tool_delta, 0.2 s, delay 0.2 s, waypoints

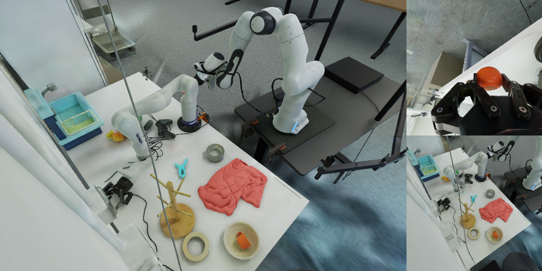R -101 956 1214, -56 82 6, -10 1 -99, 52. Camera 1049, 0 76 65, 100 0 0

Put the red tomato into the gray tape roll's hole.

R533496469506506508460
